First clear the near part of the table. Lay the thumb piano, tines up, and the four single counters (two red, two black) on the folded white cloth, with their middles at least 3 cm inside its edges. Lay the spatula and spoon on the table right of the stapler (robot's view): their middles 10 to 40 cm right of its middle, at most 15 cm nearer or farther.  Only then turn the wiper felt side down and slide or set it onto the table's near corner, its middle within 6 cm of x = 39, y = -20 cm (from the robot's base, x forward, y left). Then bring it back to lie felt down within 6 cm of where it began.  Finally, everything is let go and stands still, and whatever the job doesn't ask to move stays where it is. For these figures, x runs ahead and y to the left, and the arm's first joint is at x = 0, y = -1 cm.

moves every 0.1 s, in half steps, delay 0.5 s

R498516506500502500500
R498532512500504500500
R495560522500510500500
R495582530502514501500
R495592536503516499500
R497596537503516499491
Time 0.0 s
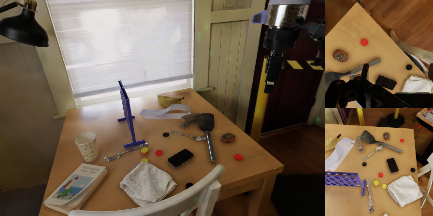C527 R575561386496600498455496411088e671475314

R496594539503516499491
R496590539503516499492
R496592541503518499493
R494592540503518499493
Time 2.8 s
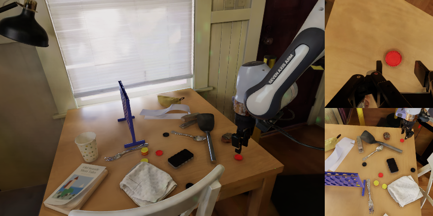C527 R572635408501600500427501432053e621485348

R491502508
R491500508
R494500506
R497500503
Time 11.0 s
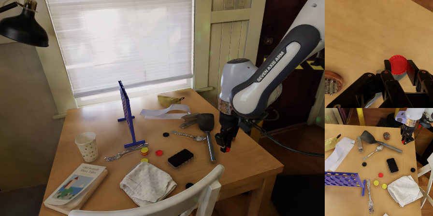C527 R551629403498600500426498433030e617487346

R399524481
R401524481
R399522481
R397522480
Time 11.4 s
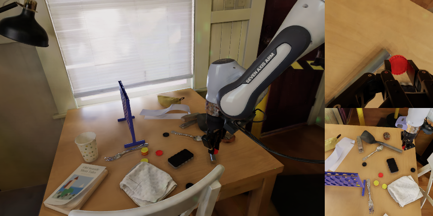C527 R539629400498600500426498433030e612489345

R399522481
R397524480
R397526480
R398526478
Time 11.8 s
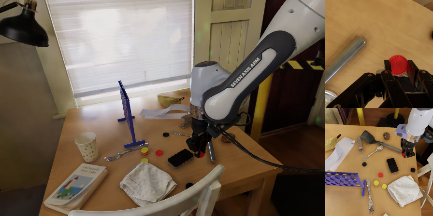C527 R523629396498600500426498433030e605494345

R396528478
R394528477
R398530478
R423530484
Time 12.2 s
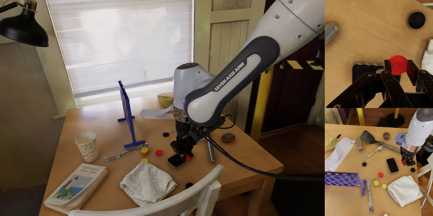C527 R511628393498600500426498433030e599499345

R433534485
R441536488
R445534487
R450532486
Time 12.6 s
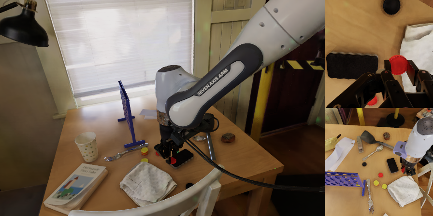C527 R498628390498600500426498433030e593505345

R455532484
R461530484
R471528485
R479532487
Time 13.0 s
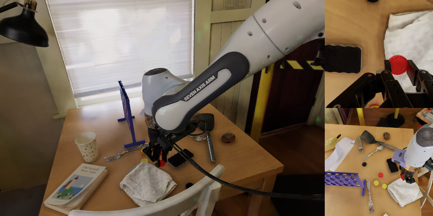C527 R490630389498600500425498433030e589511345

R483536488
R485540487
R485542487
R488536486
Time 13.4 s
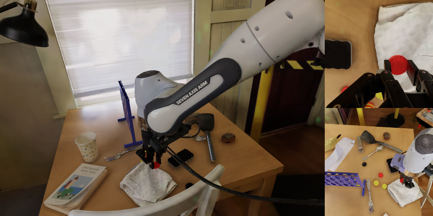C527 R485631388498600500425498434030e586516345

R488530486
R490526486
R492522487
R492522485
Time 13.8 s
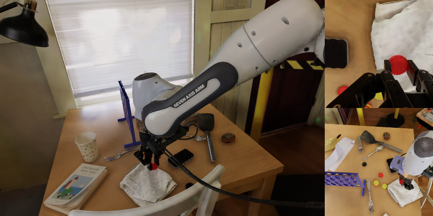C527 R484633388498600500425499434030e585518345

R492522485501498496515
R493520487501498496515
R496516492501498498515
R498508499501500498509
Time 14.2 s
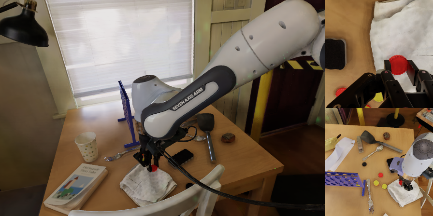C527 R483634388498600500425499434030e584519345

R500500506
R502496507
R503494505
R504496501
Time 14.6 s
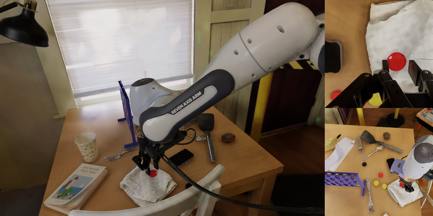C527 R482637386500600500426499433044e583521345

R503498499
R503498497
R503498497
R503498497
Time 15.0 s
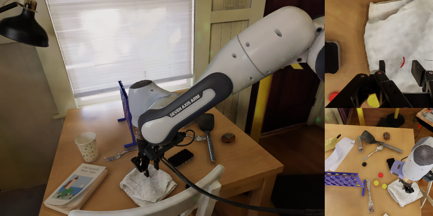C527 R482637386500600500426500433045e582522345

hold
hold
hold
hold
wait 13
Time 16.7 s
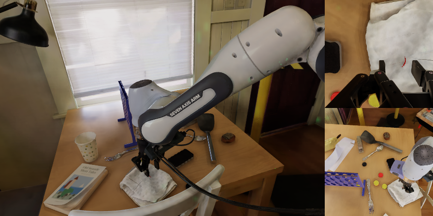C527 R482637386501600500426500433045e583522344

R499486497
R501470498
R529462488497500497500
R559460479492502493500
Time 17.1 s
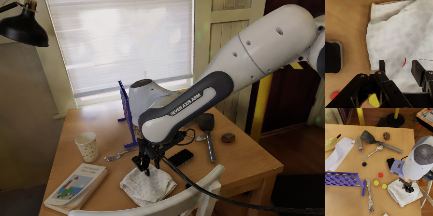C527 R483636386501600500426500433045e583520344

R575464474488504490500
R591472470485504489500
R598482470485504489500
R597488472485502489500
R598496470483502488505
R594500467483500488505
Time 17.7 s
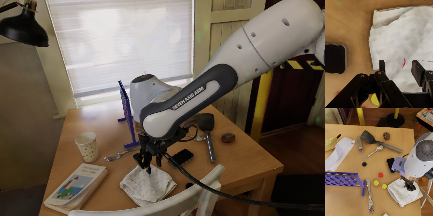C527 R487632384503600498425500434045e586516344

R587502469482500490500
R560500477487498496500
R546508481489498496500
R533516483490498499500
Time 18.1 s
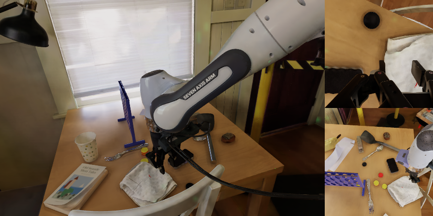C527 R503630380510599490422502437048e591507343

R526520485490498499500
R521522488492498499500
R513518492493498502500
R504512495494496505500
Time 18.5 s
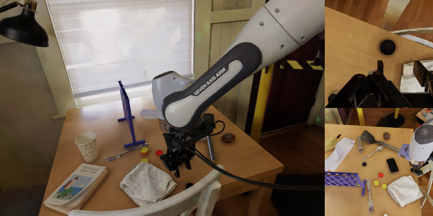C527 R512631377515598485421502439050e594503343

R494512498494496505500
R489514501496496505500
R484518503498496508500
R482522503498496508500
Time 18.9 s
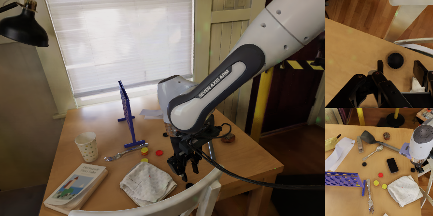C527 R518635375518597482420503439050e595503343

R480520504498496508500
R479518506498496508500
R477516507498496508500
R476516509499496508500
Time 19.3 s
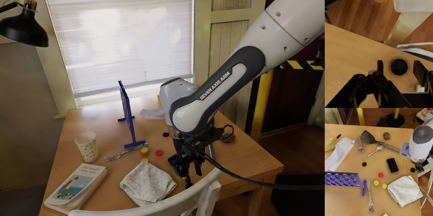C527 R520636374519596480421503439050e595503343

R476516509499496508500
R477514507498496506500
R481514507
R483510507
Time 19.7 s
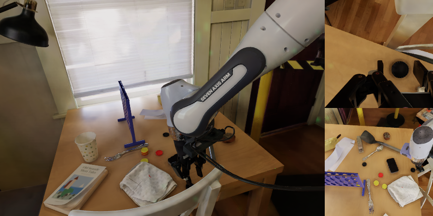C527 R520637374518596480421503439050e595503344

R486506506
R488502505
R493500502
hold
hold
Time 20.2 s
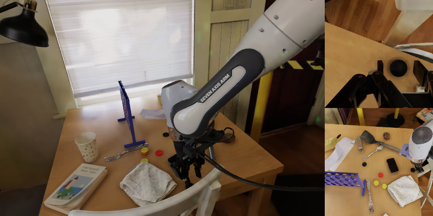C527 R519639374516596480422500438050e594504345

R505496497
R505496497
R505496497
R505496497
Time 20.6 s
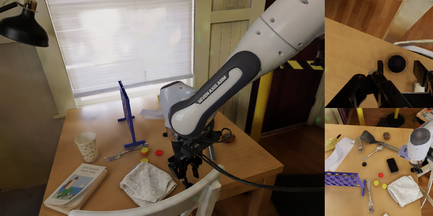C527 R517639375516597480422500438050e594505345

R505496497
R505496497
R505496497
R503496499
R503496499
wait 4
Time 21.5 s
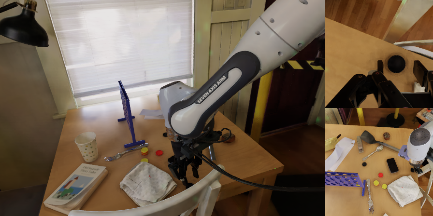C527 R517639375516596479422500438050e593505345

R500508500
R501518498
R499526497
R499532497
R499536497
R496534499
R494534500
R489536501
R487534502
R486530504503500505500
R484526505505500506500
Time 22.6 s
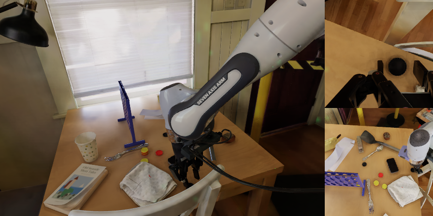C527 R518641374517596479422500438050e593506346

R484524505505500506500
R486522504
R488522505
R491518503
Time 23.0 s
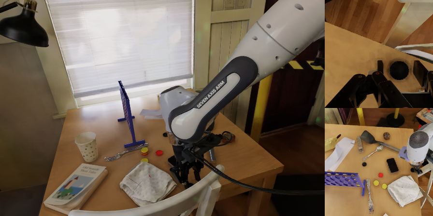C527 R519643373518596478422501438050e592507346

R495514503
R496506501
hold
R497496501
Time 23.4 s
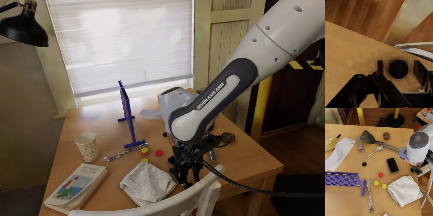C527 R518644374517596479422500438050e592507346

R497496501
hold
hold
hold
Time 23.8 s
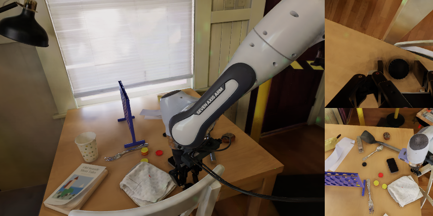C527 R517646374516597480422500438050e591508346

hold
hold
hold
hold
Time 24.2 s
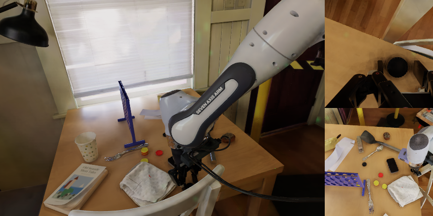C527 R517646374515597480422500438050e591508346

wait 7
R503498499498500499460
R503498499498500499460
R503498499498500499460
R502498501500500500462
R500498500500500500470
R500498500500500500470
R500498500500500500470
hold
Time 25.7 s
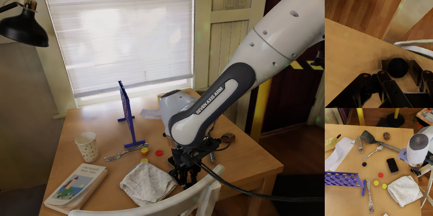C527 R517646374516597480422500438030e591508346

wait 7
R500480500
R500460500
R472428504504498499490
R446402506509496499490
R422418509513496498490
R408448511516494497490
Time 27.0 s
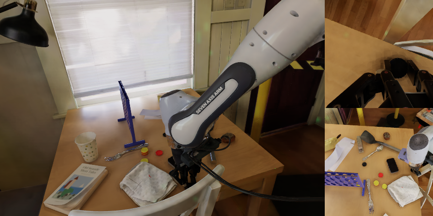C527 R517645374516597480422500438030e592508346

R406482512518494495490
R426510516516496495490
R430530522516496495490
R438538524516496495490
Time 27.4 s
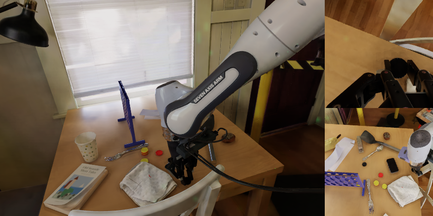C527 R509632374515597481422500437030e592507344

R442536526516496495490
R447532523516496497490
R452528520514498496490
R460524519514498496490
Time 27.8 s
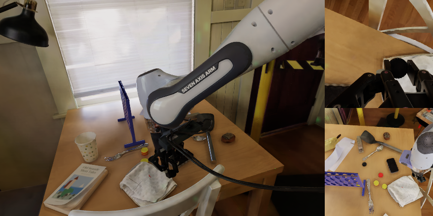C527 R499628373515598485424502435030e589510343

R471520518512498495490
R480524517512498495490
R484528516512498495490
R487532515511498497490
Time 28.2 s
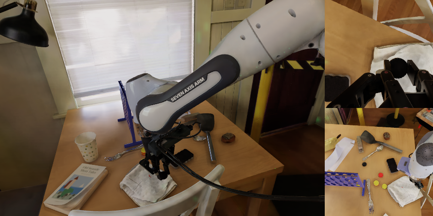C527 R492631374516598488425504434030e585517343

R487534515511498497490
R489532513511498497490
R489526513511498497490
R491522514511498497490
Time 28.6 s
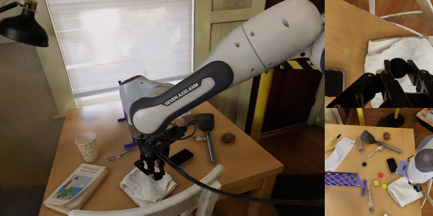C527 R489632375516598489425505434030e583521344

R492518512511498497490
R494516513511500497490
R494514511511500497515
R496514511511498497515
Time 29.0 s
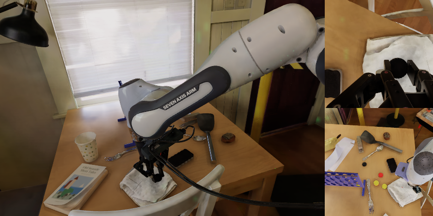C527 R488634375517598489425505434030e582523344

R495514509509498499515
R496512505504500499509
R496508505
R496502505
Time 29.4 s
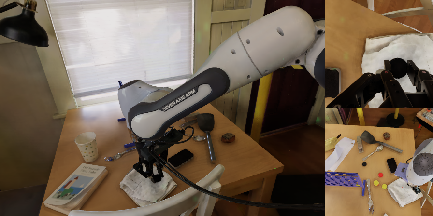C527 R488635376517598491425507434033e581524343

R498498506
hold
hold
hold
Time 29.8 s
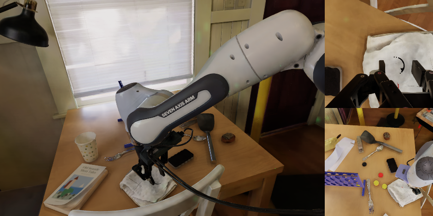C527 R488637376518598494425510434045e580525343

hold
hold
hold
hold
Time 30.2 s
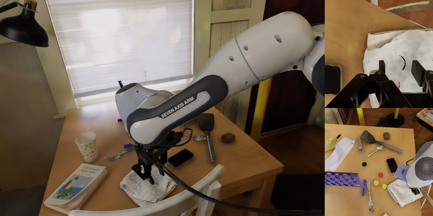C527 R487636377518598494425510434045e580526343

hold
R499500496
R499500496
R499500496
R499500496
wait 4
R501484503
R503468505
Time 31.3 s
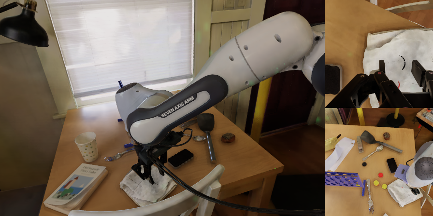C527 R487636377518598494425509434045e580526343

R502458532501488503500
R504452560503476505500
R508460561503474505500
R508472574503470505500
R508482582504464508500
R504490566504470508500
R502492572502468507500
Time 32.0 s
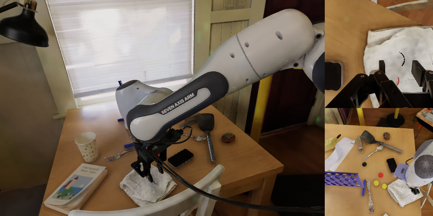C527 R487633380516599494427508432045e581525344

R503494578502464507500
R500494565502468507500
R497498575501466509505
R495502582501462509505
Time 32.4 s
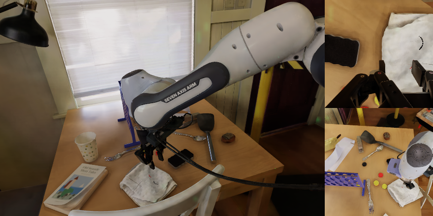C527 R488630392512599497437506422045e583523347

R493504569502468507500
R491512575501466509500
R489520576501466509500
R488524570502468507500
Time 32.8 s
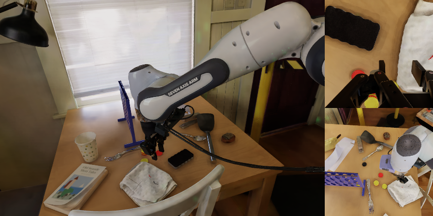C527 R489629402508600499449503414046e585524352

R489532562502474507500
R487538548503478505500
R486538538501480503500
R484534531501484503500
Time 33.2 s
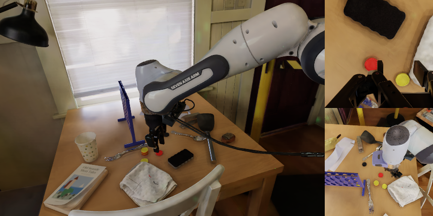C527 R490629412504600499463501407050e586525357

R485530527503486503500
R487522521504490501500
R488520517504492501500
R488520513502494501500
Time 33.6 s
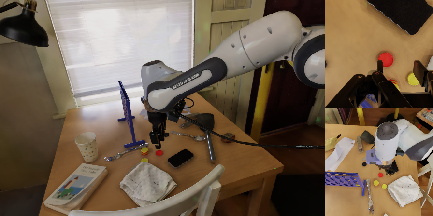C527 R490633420501600499473499404050e587529361

R488522511502494501500
R490526512502494501500
R493522510502494501500
R493518510
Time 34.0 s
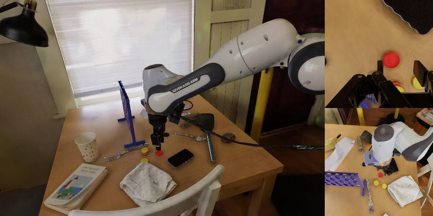C527 R490636422500600499476499403050e586533362

R493512510
R491508510
R491506510
R491506510
